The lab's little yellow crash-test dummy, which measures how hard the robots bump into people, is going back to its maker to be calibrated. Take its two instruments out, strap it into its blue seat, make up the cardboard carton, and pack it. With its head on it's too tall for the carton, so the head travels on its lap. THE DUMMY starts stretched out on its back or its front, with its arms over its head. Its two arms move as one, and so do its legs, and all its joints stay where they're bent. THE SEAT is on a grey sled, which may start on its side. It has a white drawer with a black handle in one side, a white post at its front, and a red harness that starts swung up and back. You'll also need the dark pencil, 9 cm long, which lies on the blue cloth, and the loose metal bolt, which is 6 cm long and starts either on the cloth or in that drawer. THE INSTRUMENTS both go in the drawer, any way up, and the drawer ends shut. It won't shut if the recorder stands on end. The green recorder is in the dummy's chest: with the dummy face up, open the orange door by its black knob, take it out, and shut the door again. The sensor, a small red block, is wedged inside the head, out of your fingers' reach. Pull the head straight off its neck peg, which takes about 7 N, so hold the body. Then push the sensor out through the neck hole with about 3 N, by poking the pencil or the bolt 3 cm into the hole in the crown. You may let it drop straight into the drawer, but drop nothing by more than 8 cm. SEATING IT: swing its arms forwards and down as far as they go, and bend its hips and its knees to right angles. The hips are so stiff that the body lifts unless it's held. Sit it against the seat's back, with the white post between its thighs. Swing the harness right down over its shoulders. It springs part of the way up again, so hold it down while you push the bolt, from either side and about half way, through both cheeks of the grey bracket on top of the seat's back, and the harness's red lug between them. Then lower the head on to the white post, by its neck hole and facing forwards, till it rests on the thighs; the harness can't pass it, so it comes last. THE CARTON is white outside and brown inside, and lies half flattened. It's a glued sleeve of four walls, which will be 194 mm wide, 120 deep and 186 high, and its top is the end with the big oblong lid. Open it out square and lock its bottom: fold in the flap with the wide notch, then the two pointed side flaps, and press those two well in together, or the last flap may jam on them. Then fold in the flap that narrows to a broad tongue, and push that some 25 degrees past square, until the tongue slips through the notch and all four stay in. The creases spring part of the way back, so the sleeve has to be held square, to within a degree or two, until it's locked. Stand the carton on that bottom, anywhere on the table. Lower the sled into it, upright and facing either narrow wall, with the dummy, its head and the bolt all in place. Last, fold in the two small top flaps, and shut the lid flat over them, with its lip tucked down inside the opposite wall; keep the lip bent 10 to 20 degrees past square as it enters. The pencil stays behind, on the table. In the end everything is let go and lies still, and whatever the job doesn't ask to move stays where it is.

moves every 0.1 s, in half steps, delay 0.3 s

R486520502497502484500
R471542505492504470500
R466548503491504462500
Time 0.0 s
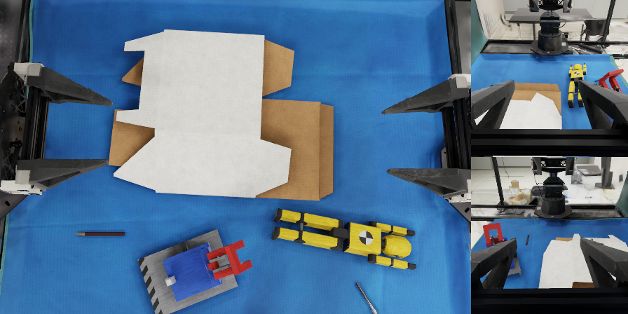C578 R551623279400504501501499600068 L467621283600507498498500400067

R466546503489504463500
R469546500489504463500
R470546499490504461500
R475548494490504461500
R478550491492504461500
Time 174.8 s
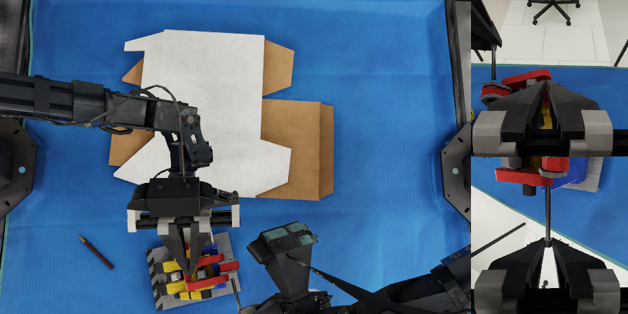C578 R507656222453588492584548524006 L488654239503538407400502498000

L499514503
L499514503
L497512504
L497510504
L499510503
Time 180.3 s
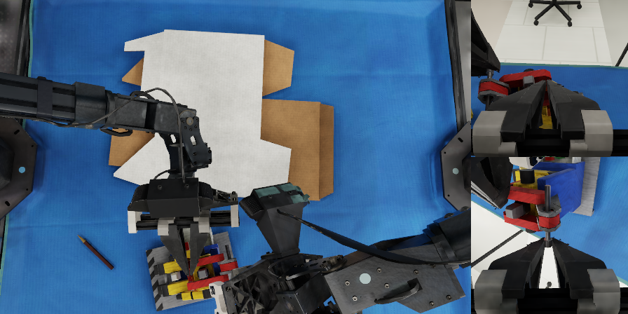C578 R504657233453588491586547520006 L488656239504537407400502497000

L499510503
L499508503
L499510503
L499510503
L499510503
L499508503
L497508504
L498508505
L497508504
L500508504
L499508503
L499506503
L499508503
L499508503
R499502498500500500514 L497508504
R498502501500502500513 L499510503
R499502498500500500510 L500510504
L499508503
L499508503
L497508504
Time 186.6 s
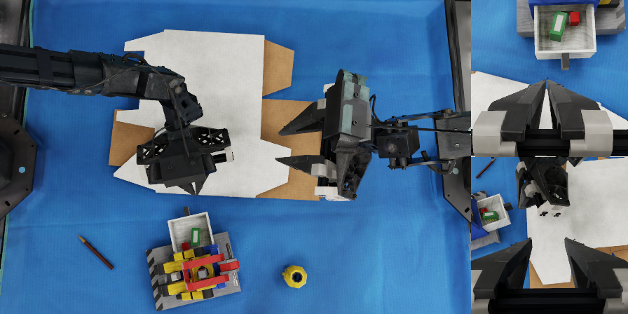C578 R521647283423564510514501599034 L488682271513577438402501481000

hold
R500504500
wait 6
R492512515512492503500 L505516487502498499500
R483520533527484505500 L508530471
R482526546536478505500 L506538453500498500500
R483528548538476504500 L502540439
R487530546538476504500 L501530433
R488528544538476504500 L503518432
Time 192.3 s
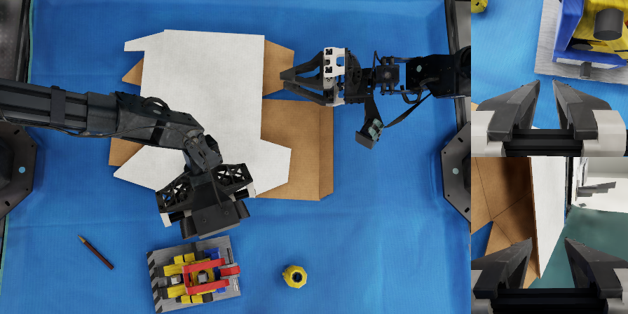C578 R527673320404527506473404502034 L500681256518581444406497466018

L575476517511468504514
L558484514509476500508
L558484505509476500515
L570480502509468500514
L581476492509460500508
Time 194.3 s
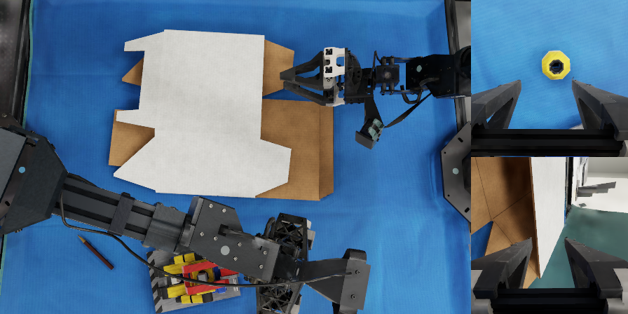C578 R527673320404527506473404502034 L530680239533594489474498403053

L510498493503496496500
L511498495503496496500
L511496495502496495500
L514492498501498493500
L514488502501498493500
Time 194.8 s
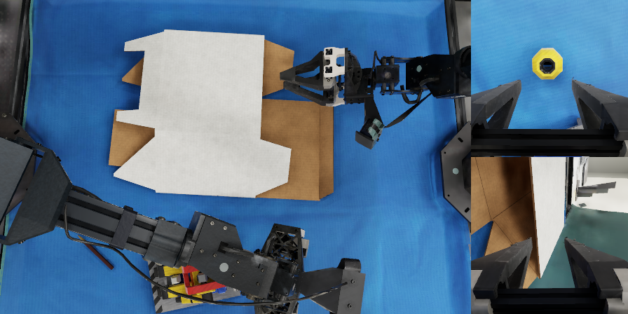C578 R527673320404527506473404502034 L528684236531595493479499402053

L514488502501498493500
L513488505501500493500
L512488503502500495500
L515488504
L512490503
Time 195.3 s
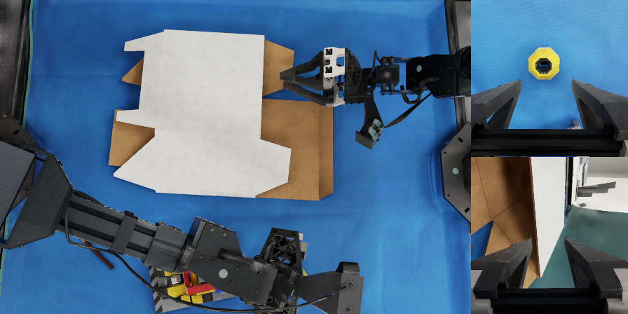C578 R527673320404527506473404502034 L528684235531595494480500402053

L509490500
L503498501
hold
hold
hold
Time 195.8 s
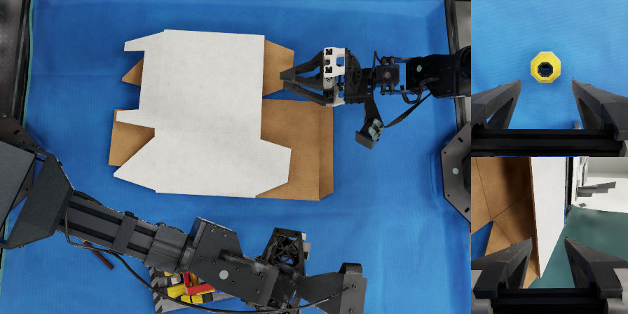C578 R527673320404527506473404502034 L530683235533594494480501402053

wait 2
L506518499
L510532502
L510536502498500501500
L511532504
L510528502
L510522506
L508518507
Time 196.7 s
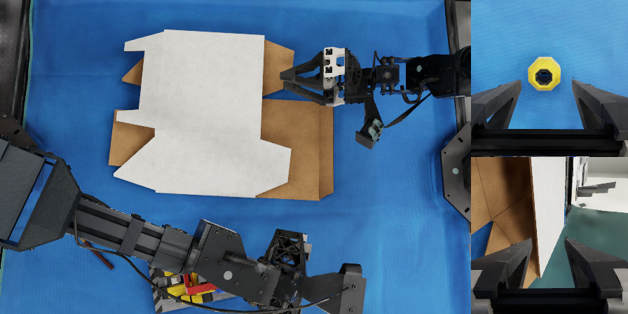C578 R527673320404527506473404502034 L531688235533594494480501402053

L508516507
L509516509
L510516506
L511516508
L507510510
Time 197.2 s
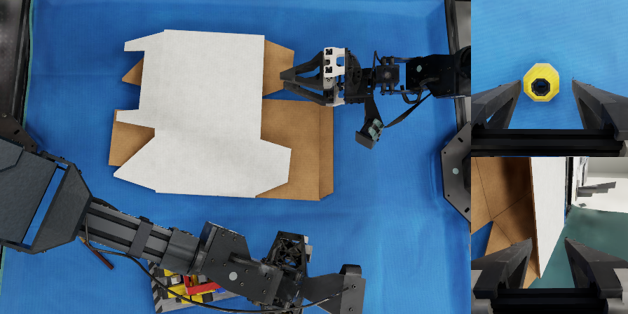C578 R527673320404527506473404502034 L532692234533594494480500402053

L504508509
L505502511
L503502512
L503502510
L503500510
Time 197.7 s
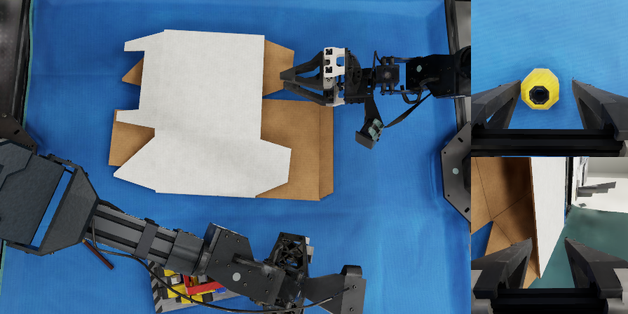C578 R527673320404527506473404502034 L533694234533594494480500402053

L502500508
L502502508
hold
hold
hold
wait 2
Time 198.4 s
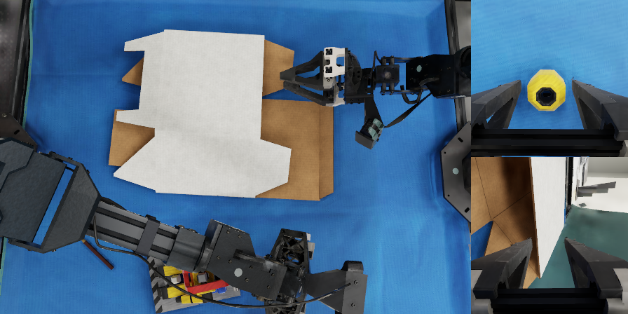C578 R527673320404527506473404502034 L533694235533594494480500402053

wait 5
L499498498499500498460
L499494498500500500460
L499492498500500500460
L499494498500500500465
L499494498499500498465
L499494498499500498465
L497466499
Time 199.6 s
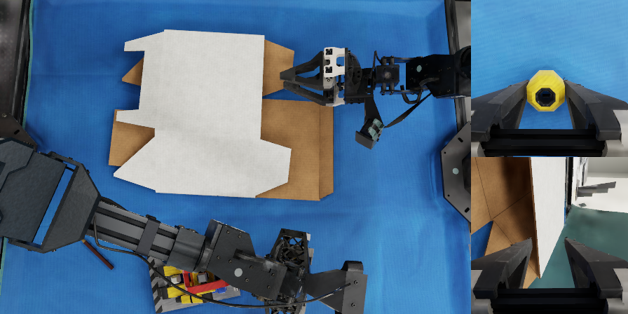C578 R527673320404527506473404502034 L533694235533594494480500402035

L492438497
L491398478495494494490
L494370461489490487490
L483358442484486485490
L468356429483484488490
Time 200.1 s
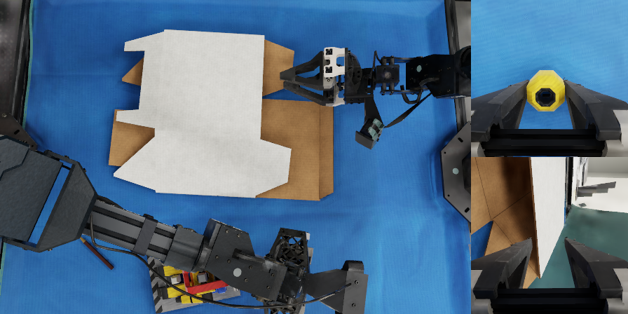C578 R527673320404527506473404502034 L532688236532594494482500402035

L441368429486482494490
L420384436488482497490
L412416451492484502490
L412442469495486504490
L414460477499488507490
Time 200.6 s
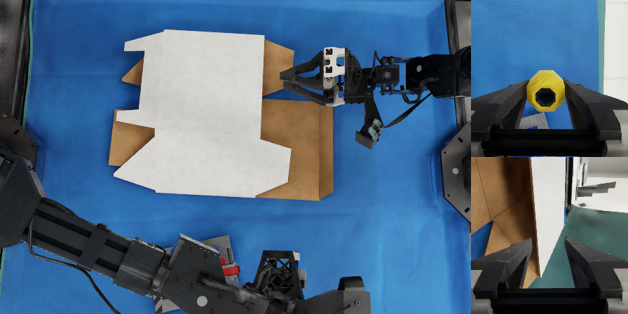C578 R527673320404527506473404502034 L524663224538592489497490401035

L438472488500492504490
L436478491502492504490
L425484492503492505490
L413482491503490505490
L433488490503494505490
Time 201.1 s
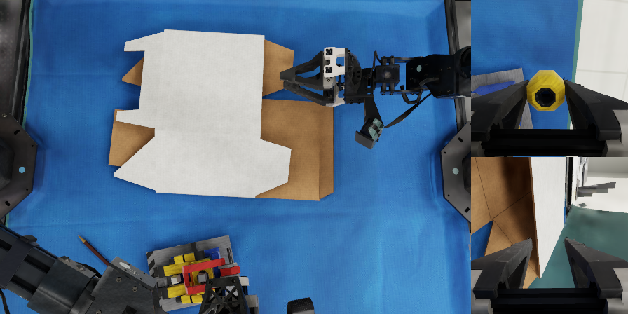C578 R527673320404527506473404502034 L509654219535593491507488401035

L431490495504494503490
L424492503504492503490
L414490506504492503490
L432494502
L434500510504496500490
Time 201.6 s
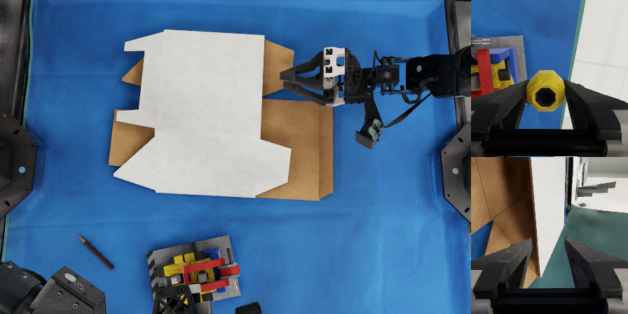C578 R527673320404527506473404502034 L494651218533594494515489402035

L428504521506494499490
L424504526508494498490
L449524536512500497490
L473544546516504497490
L489552552517502498490
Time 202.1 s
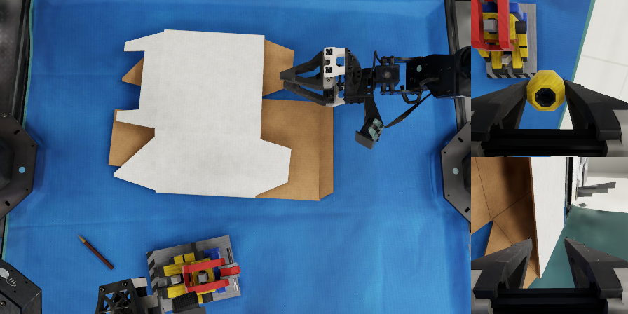C578 R527673320404527506473404502034 L479650221533594498521490403035

L496538538511500499490
L507532532507500501490
L514530529
L516530528
L510528522
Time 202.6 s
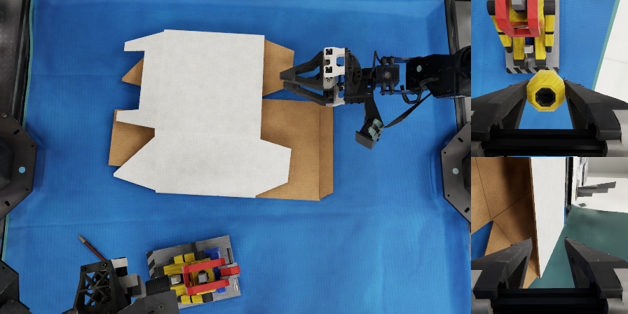C578 R527673320404527506473404502034 L475657228534594504518497402035

L508526516505500502490
L507528514506500504490
L508528516506500504490
L508528516505500502490
L509530518505500502490
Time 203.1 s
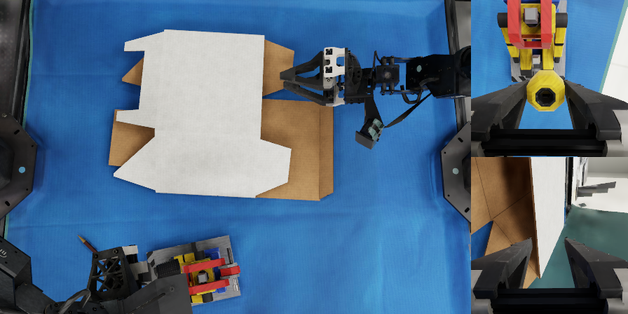C578 R527673320404527506473404502034 L478658231535593504519497402035

L507528514
L503524512504502505490
L500520509504502505490
L498518505
L499518507
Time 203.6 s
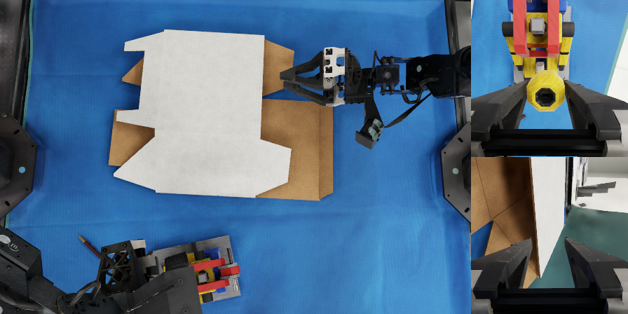C578 R527673320404527506473404502034 L480660233536593504519497402035

L498518505
L498516505
L497514504
L498508505
L499504503
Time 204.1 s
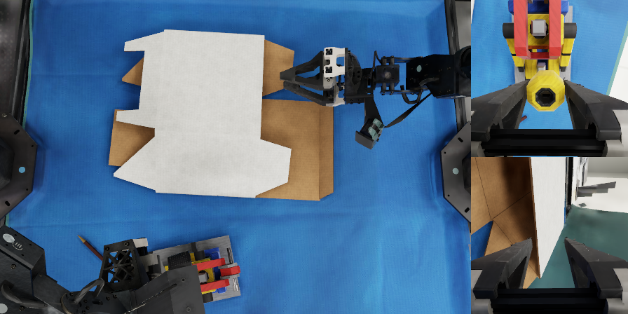C578 R527673320404527506473404502034 L480662234535594505519498402035

hold
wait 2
L504506503
L506510504502500499490
L504510505
L504510503
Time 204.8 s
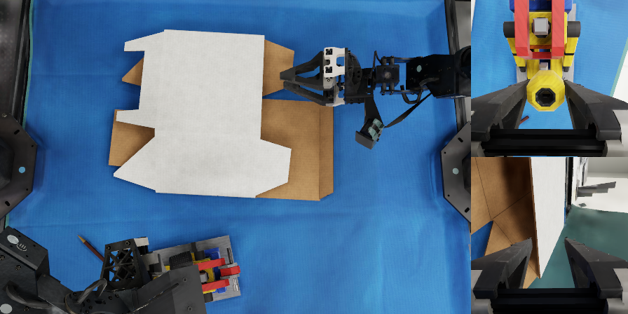C578 R527673320404527506473404502034 L480663234534594506518499402035

L506510504
L504510505501498502490
L504510505
L505512502502498499490
L505508502
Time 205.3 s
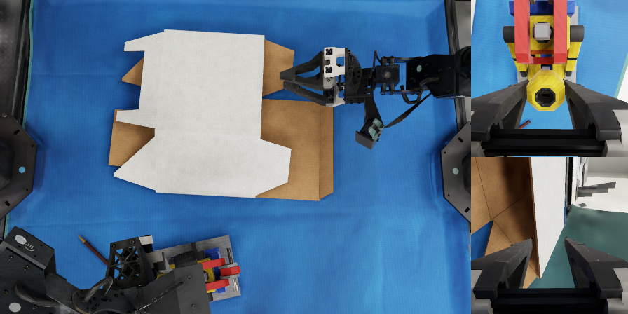C578 R527673320404527506473404502034 L481665235534594507518501402035

L502504499
hold
L500506500
L500512500
L500512500
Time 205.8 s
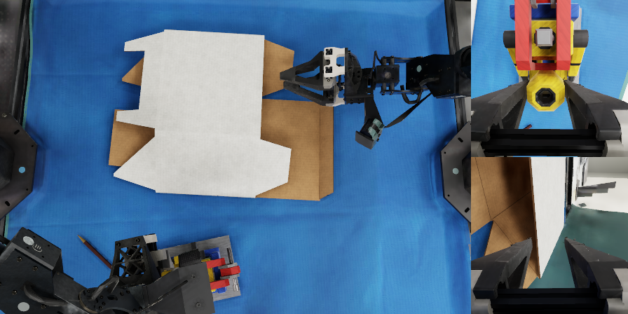C578 R527673320404527506473404502034 L482667236535593508518502402035

L500514500
L498516501
L499512503
L498514501
L498516501
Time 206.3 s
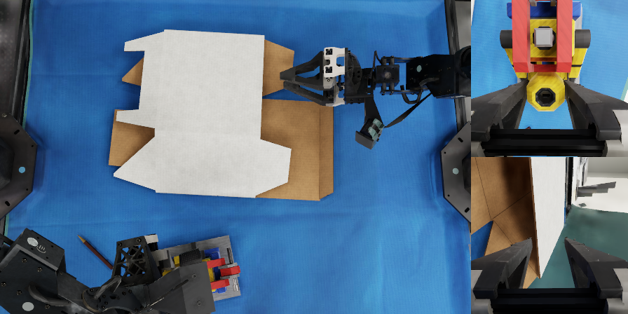C578 R527673320404527506473404502034 L482669236535593508518502402035

L498514501
L498516501
L497518499
L498514501
L500500500
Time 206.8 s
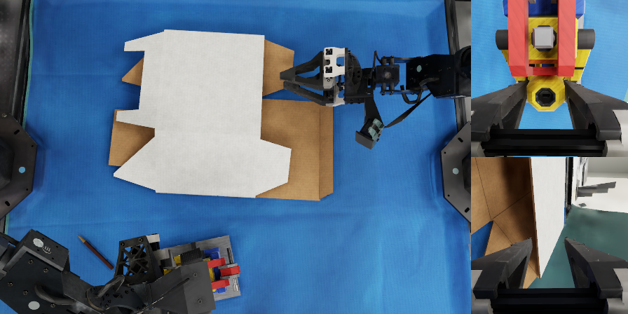C578 R527673320404527506473404502034 L482672236535593508518501402035

hold
L497500499
hold
R487510502501500502500 L498500501500500500515
R475520503502500504500 L497498499500500500515
R465530506502500504500 L498498501500500500513
R460532504502498504500
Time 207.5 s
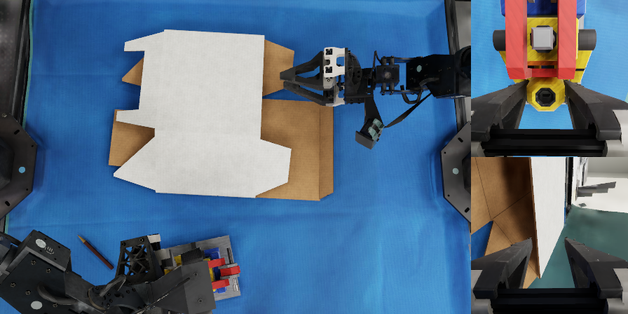C578 R527673320404527506473404502034 L483673236535593508518501402035

R461526501 L494480496
R465518501502500504500 L488466497
R471514500 L486458494
R480508496 L491466491
R484506499 L494468487
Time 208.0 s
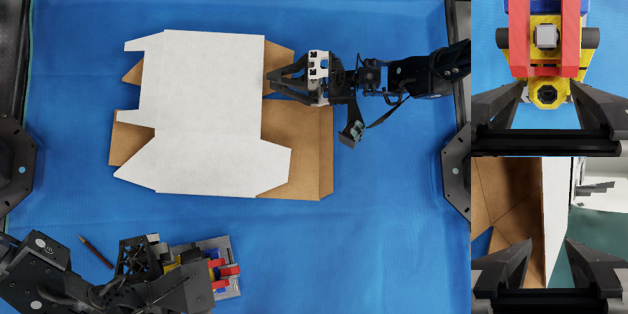C578 R520679321403525507475403500034 L481672237534594509520502402049

R486506498 L495466485
R486506498 L498464486
R486506498 L498468486
R487506495 L498468486
R488508497 L498468486
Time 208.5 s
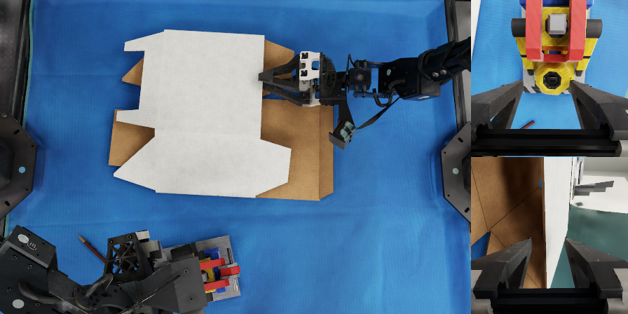C578 R518680322403524507476403500034 L479668237533594510520503402049

R487506495 L497468484
R489506496 L500474487
R492506497 L500480487
R494506496 L502482486
R494506496 L504484485
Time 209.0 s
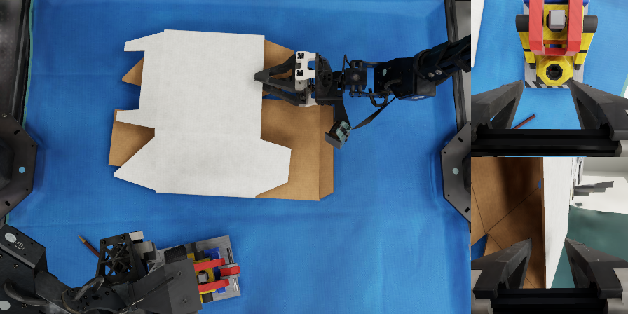C578 R516680322403524507476403500034 L478664237533594510520503402049

R494502496 L503484488
R496502495 L505486487
R498504496 L504488489
L501492493
L501496497
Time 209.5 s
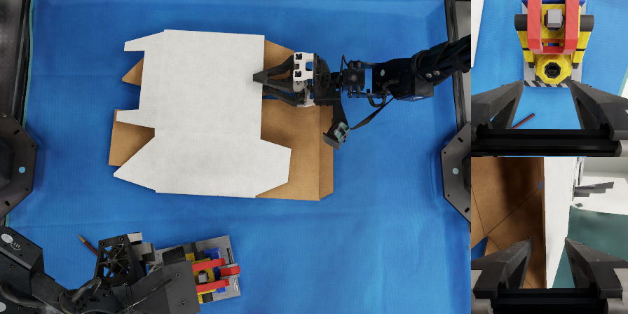C578 R516680321403524507476403500034 L478663236534594509520502402049

hold
hold
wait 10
R501500502500500500466 L493476519503488501488
R501500502500500500466 L487454537503476501488
R501500502500500500480 L486446545503472501493
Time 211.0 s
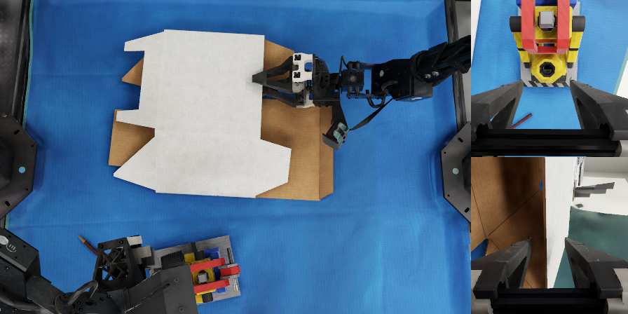C578 R516681321403524507476403500034 L478662235535593508519501402049

L504450554504466498486
L520454564505458496487
R500492500502500508500 L541464571505454493480
R500486500501500515498 L554476570505454493487
R501488502502500513498 L540492547505468496493
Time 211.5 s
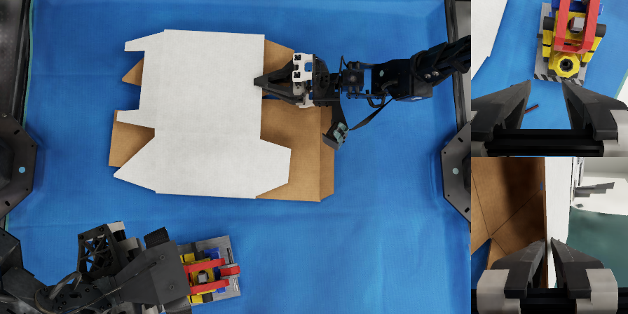C578 R516681321403524507476403500004 L477652243533593516538503407025

R504488503502500513498 L544508545506470499486
R504484505502500514499 L558514546505468497487
R504486503502500513499 L552516544505470497500
R515490517502500508499 L553522550505470497500
R527496529 L558530547505468496500
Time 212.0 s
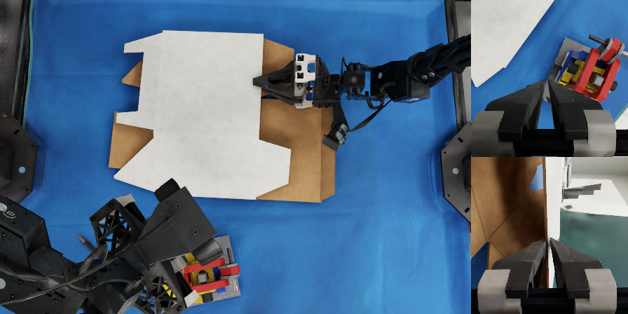C578 R515678321401514505485401499003 L487648253532591526560502420000

R531498532 L553530545504468498500
R534500534 L552536548504466498500
R534500530497498499499 L552544548504464498500
R531500523 L543540544504470498500
R536500529 L540546545504466500500
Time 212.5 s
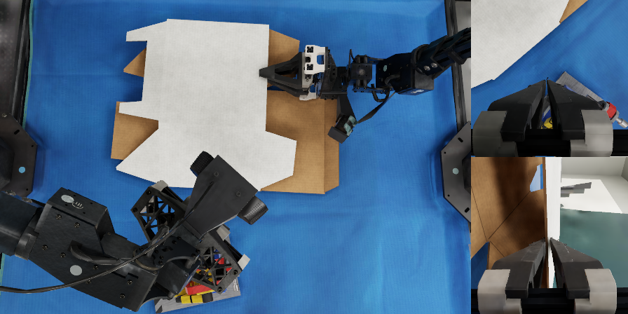C578 R519677326401511505489401497003 L499653261528590534576501435000

R539496535498498501499 L539556543504460500500
R528496526 L526544536504470500500
R532496529 L520546537504470500500
R534496533498498501499 L519554535505464502500
R526496525 L519564540507456501500
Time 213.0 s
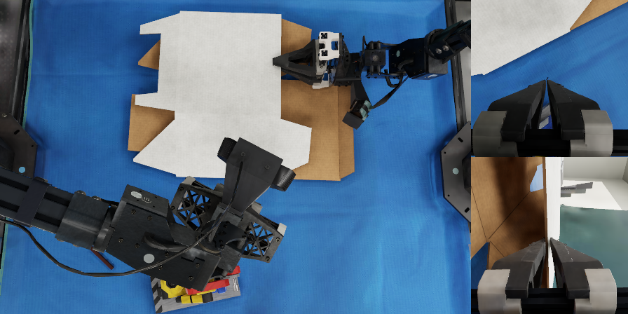C578 R526677332401512503488401498003 L508663268520589541590500456000

R516494519 L516564541509458500500
R504496505 L509548533507470501500
R500494500 L508538530506478499500
R499494503 L507532528506480499500
R500496500 L507530528506482499500
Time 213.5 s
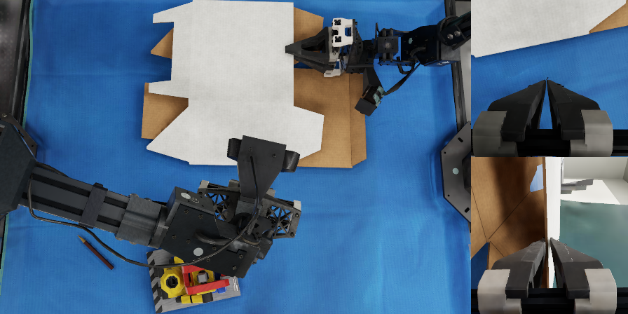C578 R530677336401512502488401498003 L512675273509587548598501480000

R499496503 L504526527504484500500
L503520525504486500500
L502516523504488500500
L502516523504490500500
L500516522504490500500
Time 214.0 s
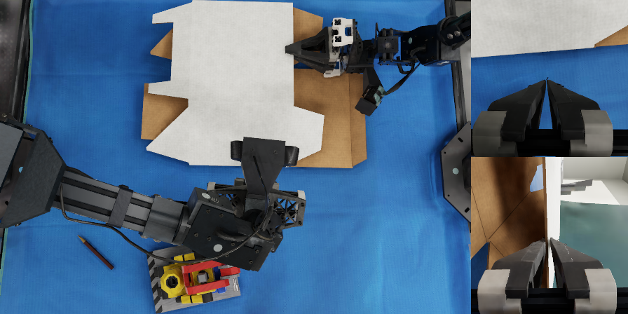C578 R530677336401512502488401498003 L514681276505586550600500490000

L501516524504488500500
L502510517503492501500
L500504518503494501500
L496502515
L495502513
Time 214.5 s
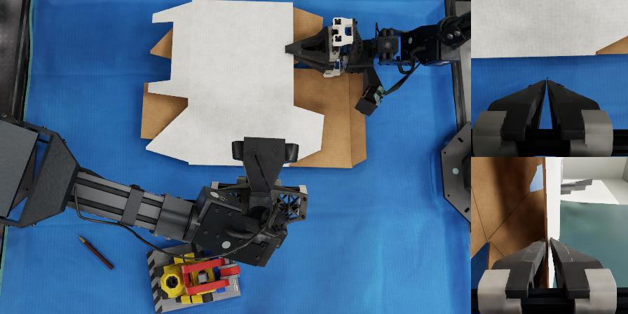C578 R530677336401512502488401499003 L515684278503586552600499495000

L496502511
L495500513
L495502513
L495502509
L495502504
L496502500
L497502499
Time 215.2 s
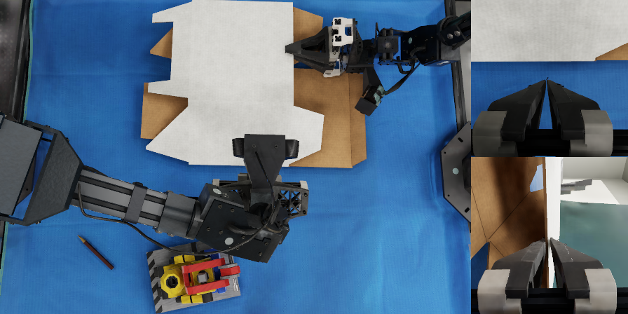C578 R530677336401512502488401499003 L515684280503585552600499496000

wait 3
L501526506
L502550514
L506564522
L505568529
R500490482 L504550527
R500482462 L501538526
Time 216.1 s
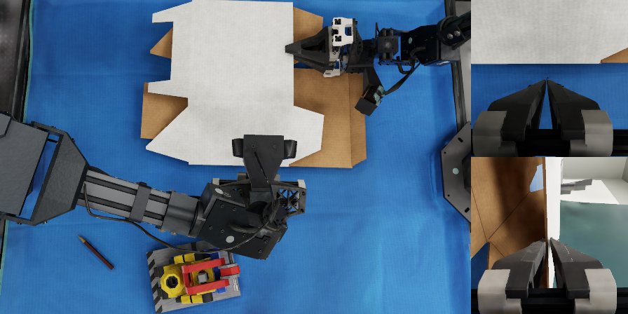C578 R530677336401512502488401499003 L515690281502585553600500496000

R500476445 L502520517
R499470438 L502508508
R499474434 L503500507
R497478428 L502502508
R496486422501494497499 L502502508
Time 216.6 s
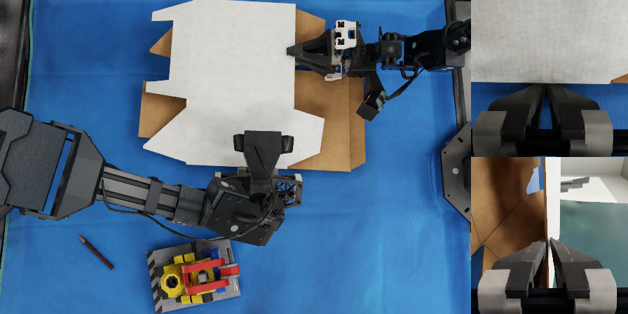C578 R530672332401510505490401499003 L515698285502585553600500496000

R497490419501494497499 L500504509
R497498439500494496499 L501502506
R499504443500494496499 L501502506
R502506448500494496499 L501502506
R501508446500494496499 L501502506
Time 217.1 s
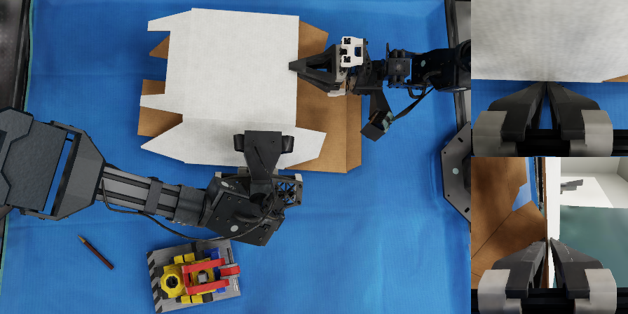C578 R529667322401509505491400499003 L515698285502585553600500496000

R500510453500492496499 L501500506
R501514457500494496499 L501502506
R501514462500494496499 L500502504
R502514459500494496499 L500500504
R501514460501494497499 L500502504
